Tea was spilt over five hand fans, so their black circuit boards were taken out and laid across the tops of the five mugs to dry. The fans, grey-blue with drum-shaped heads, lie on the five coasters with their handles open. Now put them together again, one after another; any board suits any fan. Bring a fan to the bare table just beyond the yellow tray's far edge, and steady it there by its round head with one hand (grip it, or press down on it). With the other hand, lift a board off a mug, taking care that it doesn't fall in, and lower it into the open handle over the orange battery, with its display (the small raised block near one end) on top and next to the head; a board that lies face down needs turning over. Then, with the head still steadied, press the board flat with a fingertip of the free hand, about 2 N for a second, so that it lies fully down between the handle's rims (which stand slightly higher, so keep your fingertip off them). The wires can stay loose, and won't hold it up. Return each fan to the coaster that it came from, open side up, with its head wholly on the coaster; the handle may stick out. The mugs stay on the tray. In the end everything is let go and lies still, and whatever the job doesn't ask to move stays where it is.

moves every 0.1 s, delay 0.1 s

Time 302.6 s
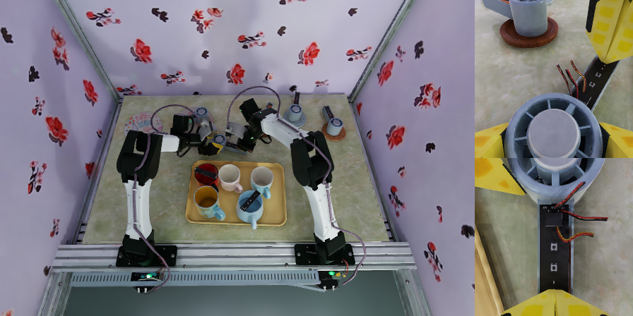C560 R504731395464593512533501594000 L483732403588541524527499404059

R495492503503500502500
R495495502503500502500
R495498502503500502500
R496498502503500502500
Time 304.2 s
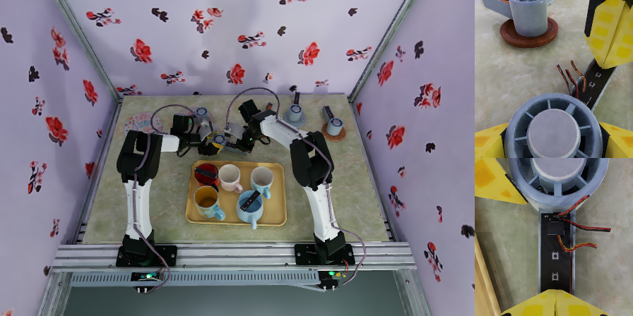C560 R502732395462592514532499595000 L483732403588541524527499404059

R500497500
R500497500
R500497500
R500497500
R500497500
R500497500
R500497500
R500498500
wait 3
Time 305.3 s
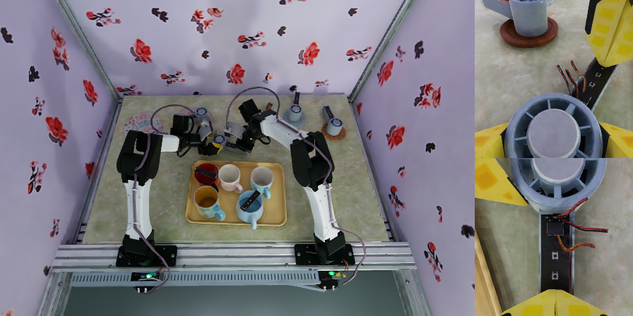C560 R502731395462591514532499595000 L483732403588541524527499404059

hold
R500502499
R500504499499500499500
R501505499
R501506499
R501507499
R501507499
R501508499498500498500
R501509499
R502510499
R502511499
R502512499498501498500
R502513499497501498500
R502514499497500498500
R502515499497500498500
R502516498497500498500
R502517498497500497500
R503518498497500497500
R503519498496500497500
R503520498496500497500
R503521498496500497500
R503521498496500497500
R503522497496500497500
R503523497495500497500
R503524497495500497500
R503525497495500497500
R503526497495500496500
R504527497495500496500
R504528496495500496500
R504529496494500496500
R504530496494500496500
R504531496494500496500
R504532496494500496500
R504532496494500496500
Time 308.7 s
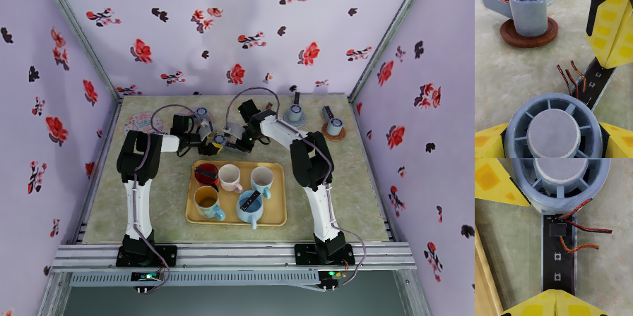C560 R502732395462592513533500595000 L483732403588541524527499404059

R504532496494500496500
R504532495494500496500
R504533495493500496500
R504534495493500495500
R504535495493500495500
R505536495493500495500
R505537495493500495500
R500500500500500500500
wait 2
R500502500
R500504500
R500505499
R500505499
R500504499
R501505499
R501505499
R500504500
R500504500
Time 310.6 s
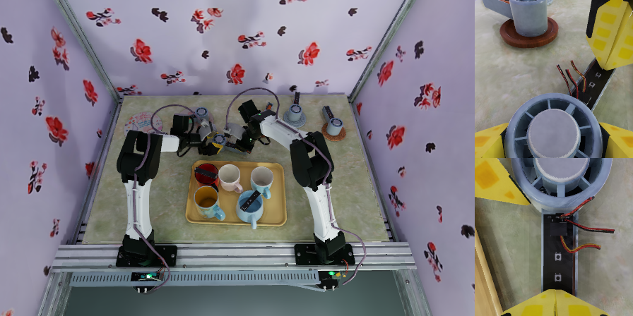C560 R502732395462592513533500595000 L483732403588541524527499404059

R501504499
R500504500
R500504500
R501504499
R500504500
R500503500
R500504499
R500503500
R501503500
R500503500
R500503499
R500503500
R500503500
R501503500
R500503500
R500503500
R500503500
R500503500
R500503500
R500503500
R500502500
R500502500
R500502500
R500502500
R500502500
R503487499499499500500
R505473498499497500500
R507458498499496500500
R506455499501496501500
R508448498502494502500
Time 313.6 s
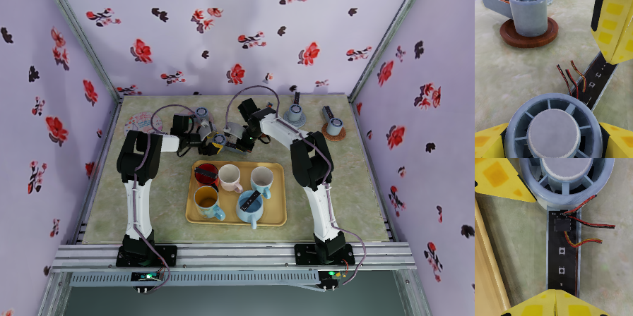C560 R502729394463592511532501595000 L483732403588541524527499404059

R512444494501493502500
R514433494502492503500
R513439497503494504500
R515442491503492505540
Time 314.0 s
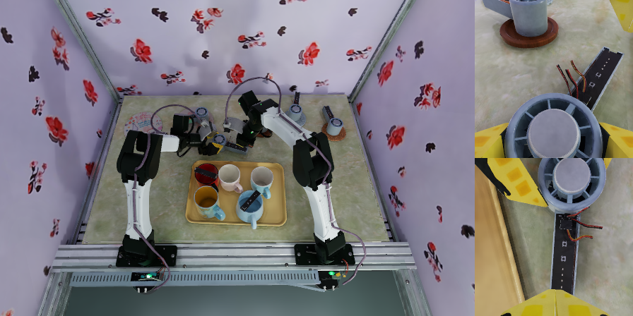C560 R503720394463593508526502596000 L483732403588541524527499404059

R517444483503489505540
R515441481504488505526 L500486501
R513437483506489507500 L500470501501498501490
R511437484507489507500 L500456501
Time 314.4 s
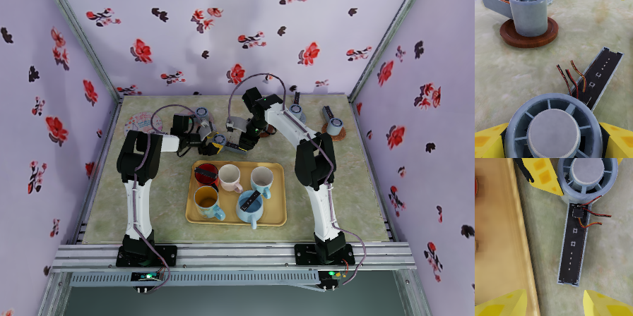C560 R506716390463593502519506598040 L483732403588541524527499404059

R510444487507491507500 L500453501
R509451486506491507500 L499439503506496498490
R509455484506491507500 L499425507511494495490
R509458486506493506500 L500426508514496494490
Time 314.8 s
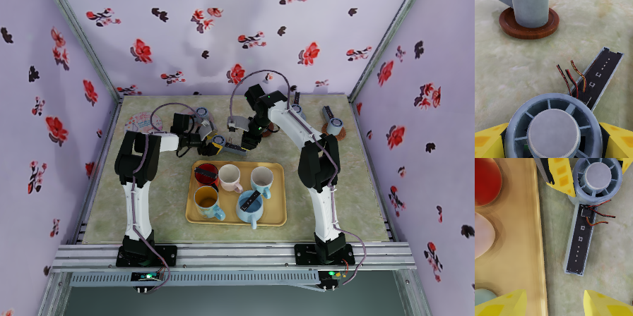C560 R507711387460592499510505599040 L482731402584548525532493406059

R510461483505492506500 L501418507517496493490
R510465484504494506500 L502425506517498493490
R511468479504492506500 L493424508518494493490
R511468476504490506500 L484419512520491492490
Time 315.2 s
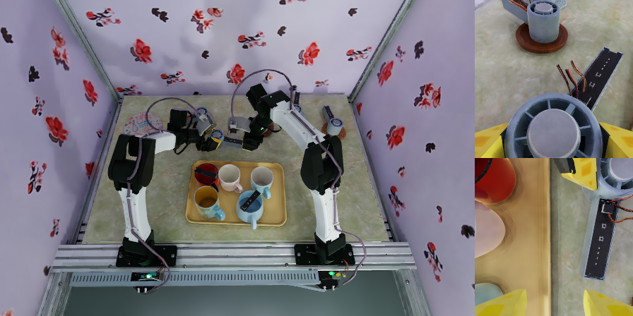C560 R507708384459591498504504600040 L480722403582547532539495408059

R509466481505492506500 L486425512520493493490
R507465488505494506500 L491430513521496493490
R507467487505494506500 L486430516522494493490
R508470480504492506500 L473432517521491493490
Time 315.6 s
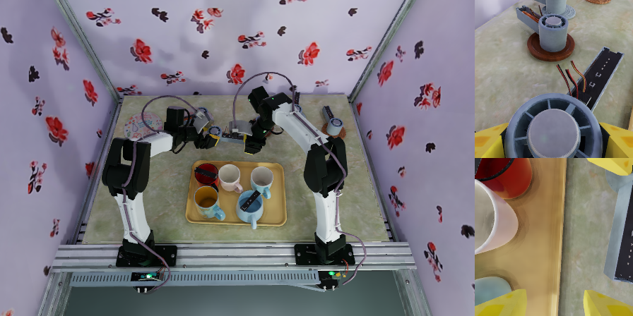C560 R508708380458590495498504600040 L479717403580546538545496411059

R508470481504493506500 L474433516521492493490
R507468486505495506500 L481433516522495494490
R506468485505494506500 L477432517522494494490
R506470479504492506500 L471433517522492494490
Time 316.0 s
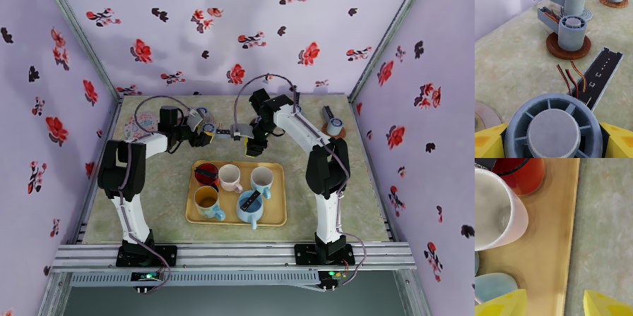C560 R509708377457590492493505600040 L472715405577545546552497415059

R506470481504493506500 L473434515522493494490
R505470479504491506500 L466432518523491495490
R505470483504493506500 L478433514522495496490
R506471478504491506500 L471433515523493496490
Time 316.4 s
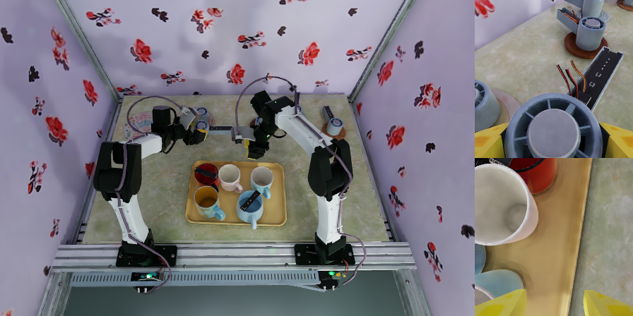C560 R509708374457590490488505599040 L464714408572544553560498420059

R507472475503490506500 L464432517523491496490
R506471478503492506500 L470434515523493496490
R505471476503491507500 L465432517523491497490
R504471480503493506500 L477433513523495497490
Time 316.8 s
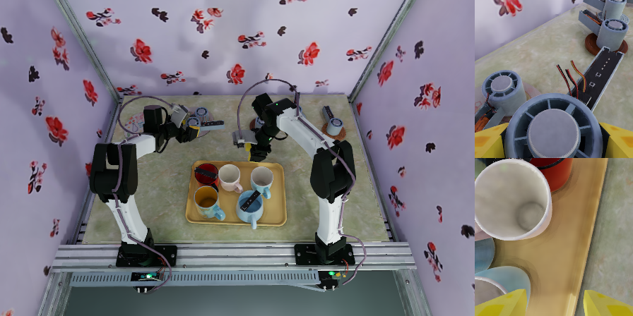C560 R510708370456589487481505598040 L456712411567543560567498426059

R504473475503491506500 L471431514523493498490
R503472480504493506500 L477432511523495498490
R504473475503491506500 L469431513523493498490
R502472480503493506500 L477432511523495499490
